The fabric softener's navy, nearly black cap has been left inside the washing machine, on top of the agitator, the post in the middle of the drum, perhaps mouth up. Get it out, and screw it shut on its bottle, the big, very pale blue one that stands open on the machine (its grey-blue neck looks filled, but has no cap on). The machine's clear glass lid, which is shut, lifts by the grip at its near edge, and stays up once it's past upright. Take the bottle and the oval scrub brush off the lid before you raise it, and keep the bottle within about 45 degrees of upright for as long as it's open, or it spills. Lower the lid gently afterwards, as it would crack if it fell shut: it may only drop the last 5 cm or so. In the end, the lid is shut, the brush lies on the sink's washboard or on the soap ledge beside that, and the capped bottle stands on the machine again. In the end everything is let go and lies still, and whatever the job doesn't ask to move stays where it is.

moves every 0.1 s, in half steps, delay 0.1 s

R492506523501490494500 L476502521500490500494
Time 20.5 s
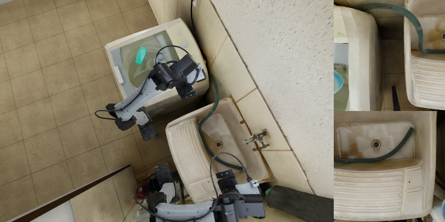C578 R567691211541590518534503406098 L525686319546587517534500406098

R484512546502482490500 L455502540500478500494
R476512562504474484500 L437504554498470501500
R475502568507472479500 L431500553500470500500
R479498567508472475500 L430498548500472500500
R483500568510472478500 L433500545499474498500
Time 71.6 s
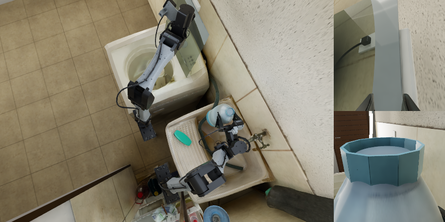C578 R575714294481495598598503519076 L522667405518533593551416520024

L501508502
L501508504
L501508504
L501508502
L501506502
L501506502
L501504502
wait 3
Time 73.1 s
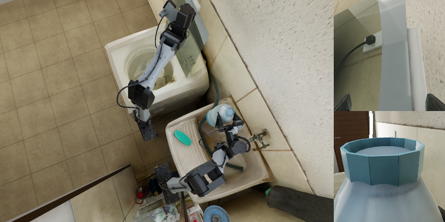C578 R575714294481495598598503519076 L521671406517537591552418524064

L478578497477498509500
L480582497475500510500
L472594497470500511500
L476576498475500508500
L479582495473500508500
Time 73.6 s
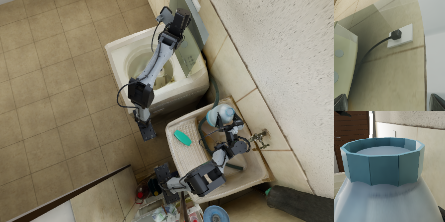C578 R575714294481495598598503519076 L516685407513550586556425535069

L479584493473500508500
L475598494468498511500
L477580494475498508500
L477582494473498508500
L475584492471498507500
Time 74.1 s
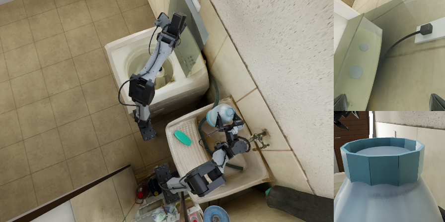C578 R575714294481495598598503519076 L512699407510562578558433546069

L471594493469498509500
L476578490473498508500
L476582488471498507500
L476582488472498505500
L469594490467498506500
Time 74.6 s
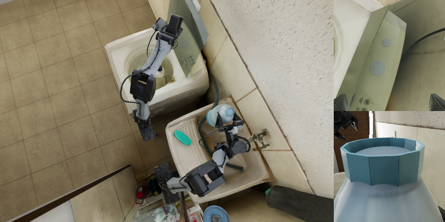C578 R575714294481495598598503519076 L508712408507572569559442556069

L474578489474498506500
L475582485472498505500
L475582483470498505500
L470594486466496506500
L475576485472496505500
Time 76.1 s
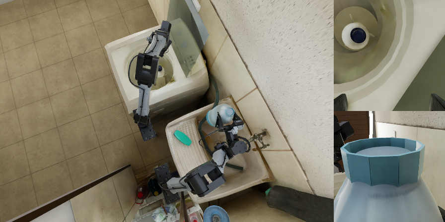C578 R575714294481495598598503519076 L495756409500596529555476580069

L474574487467494500500
L476562481473494501500
L473566475468494502500
L477566476469494500500
L476576481467494500500
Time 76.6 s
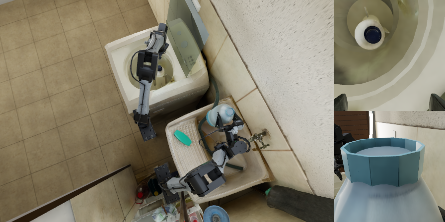C578 R575714294481495598598503519076 L491768410500599516552486584069

L475590477467494500500
L476594471469494500500
L485582471473496501500
L491578477479498501500
L498570483485498500500
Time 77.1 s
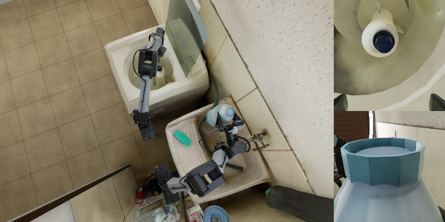C578 R575714294481495598598503519076 L487786410500600504549497587069

L498566485489498501500
L497544487492498500500
L498536491
L497530495
L497532495
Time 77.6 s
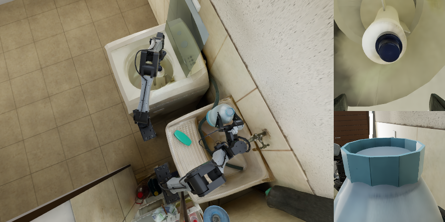C578 R575714294481495598598503519076 L488797409501600500549499587069

L496534491493498502500
L495530486493498502500
L495526486493498502500
L495522486493498502500
L495524486493500502500
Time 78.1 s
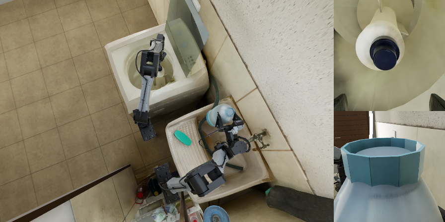C578 R575714294481495598598503519076 L488802410501600501549498587069

L496526484491500502500
L496520484491500502500
L496512484491500502500
L496504484491500502500
L496502484493498502500
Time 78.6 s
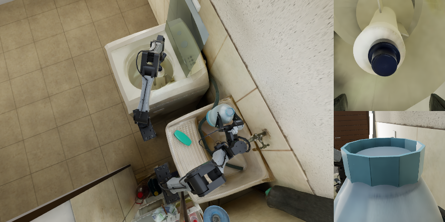C578 R575714294481495598598503519076 L488805410501600501549498587069

L496504484493500502500
L494506482491500502500
L494506482491500502500
L494504482491500502500
L495504488493500502500
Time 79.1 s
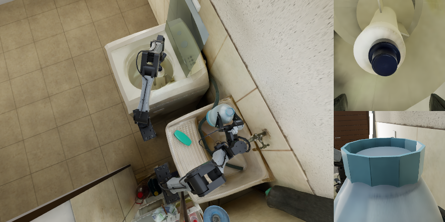C578 R575714294481495598598503519076 L488805409501600500549499587069

L497500495
hold
hold
hold
hold
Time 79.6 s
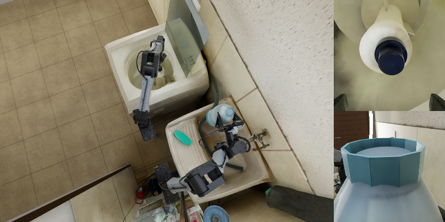C578 R575714294481495598598503519076 L487806408501600498549502587069

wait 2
L499524504
L497546505
L497566503
L497568503
L499546506
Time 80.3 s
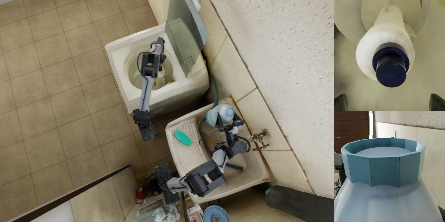C578 R575714294481495598598503519076 L487813408500600496548503587069

L501532513506500500500
L500522516508500500500
L502524517508500500500
L501520513
L500520508
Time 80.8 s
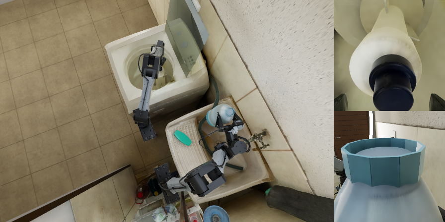C578 R575714294481495598598503519076 L487820408500600497548503588069

L500518508
L499516510
L500518508
L500520506
L500516508
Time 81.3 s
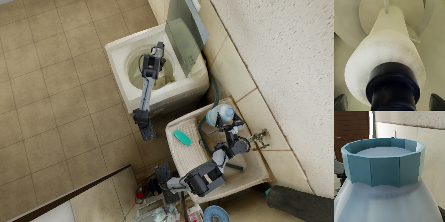C578 R575714294481495598598503519076 L487823408500600497548503588069

L500510508
L500504508
L500500508504500501467
L500500508504500501467
L499502506502500500481
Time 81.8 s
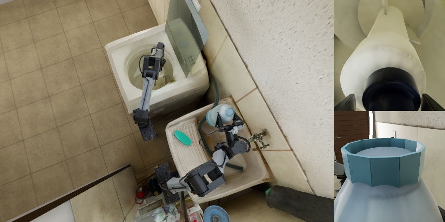C578 R575714294481495598598503519076 L487825408500600497548502588050

L500502502502500500492
L500502502500500500492
L500502498500500500492
hold
hold
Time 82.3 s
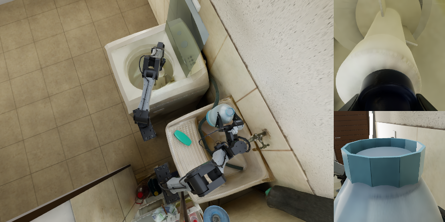C578 R575714294481495598598503519076 L487825409500600499548501588045

L499500496
L499500496
L499500496
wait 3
L500468500
L500438498
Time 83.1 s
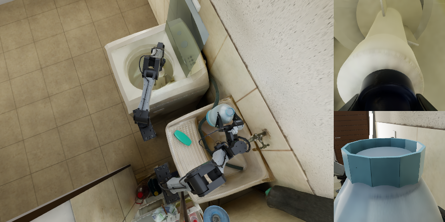C578 R575714294481495598598503519076 L487825409500600499548501588045

L500438500
L501412513
L504390524509500498490
L503376519507500498490
L503368519509500498490
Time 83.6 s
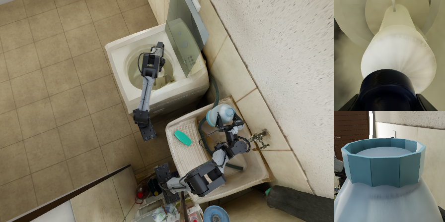C578 R575714294481495598598503519076 L486818405499600495548505587045

L502370517509500498490
L501376504
L501406504
R496506499499502496490 L501406502
R494512500498506493490 L500402498
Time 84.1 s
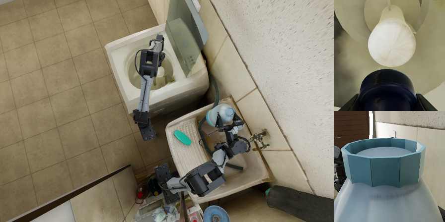C578 R575714294481495598598503519076 L486799406500600498548502588045

R492518500499510489490 L500388492
R494514499498510491490 L500400500
R492508500499510489490 L505398495
R491506504501510488490 L511400482
R487506503501512486490 L514400470
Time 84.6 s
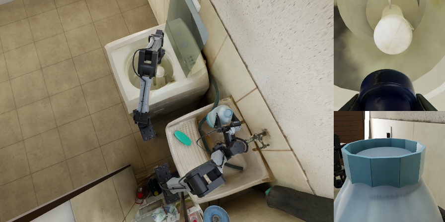C578 R574718293485497599599500515076 L486786405500600498548502588045

R487508503500512484490 L523394465504502499490
R487508503501512482490 L531394458509502498490
R489508503501514480490 L539400452509502498490
R491512504501514480490 L543406451509502496490
R493516504501516480490 L543412453511500497490
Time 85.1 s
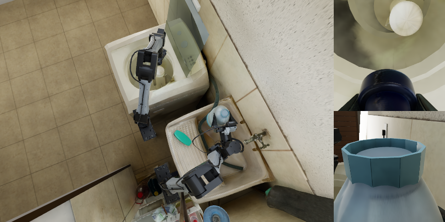C578 R572720293490499600599495509076 L489771395500600497550503587045

R495518503501516480490 L542418447509500496490
R499512504501514482490 L533436467509500496490
R499514504501514480490 L535436470512500495490
R499516504501516480490 L537434462510502494490
R497518503500518477490 L540426446510502494490
